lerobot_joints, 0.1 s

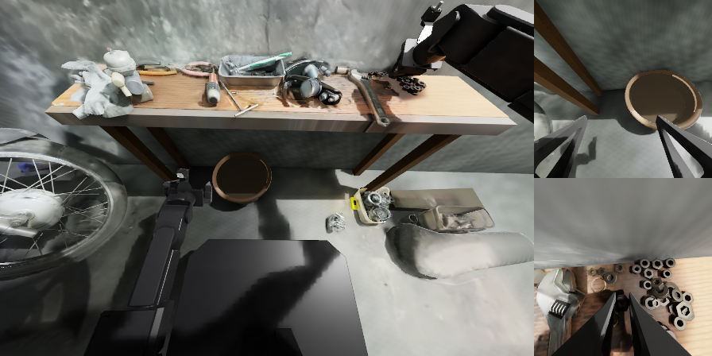R joints -78 49 74 -71 -79 -25 57, 748 -393 30, 60 -5 -80, -8 -100 0, 19. L joints -16 -10 3 106 0 1 -32, 477 280 -233, 86 11 -51, 2 -98 -17, 99. Torso joints 260. Base. Camera 218 21 267, 50 -2 -87, 0 -100 3
{"right_j1.pos": -78.2, "right_j2.pos": 48.8, "right_j3.pos": 74.3, "right_j4.pos": -70.8, "right_j5.pos": -78.9, "right_j6.pos": -25.2, "right_j7.pos": 57.1, "right_grip.pos": 19, "left_j1.pos": -16.0, "left_j2.pos": -9.8, "left_j3.pos": 2.8, "left_j4.pos": 106.3, "left_j5.pos": 0.2, "left_j6.pos": 1.0, "left_j7.pos": -31.8, "left_grip.pos": 99, "t1.pos": 260.0, "forward.pos": 0.0, "left.pos": 0.0, "turn_left.pos": 0.0}

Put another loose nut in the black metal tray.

{"right_j1.pos": -80.1, "right_j2.pos": 49.1, "right_j3.pos": 74.3, "right_j4.pos": -72.9, "right_j5.pos": -78.8, "right_j6.pos": -26.3, "right_j7.pos": 59.2, "right_grip.pos": 8, "left_j1.pos": -16.0, "left_j2.pos": -9.8, "left_j3.pos": 2.8, "left_j4.pos": 106.3, "left_j5.pos": 0.2, "left_j6.pos": 1.0, "left_j7.pos": -31.8, "left_grip.pos": 99, "t1.pos": 260.0, "forward.pos": 0.0, "left.pos": 0.0, "turn_left.pos": 0.0}
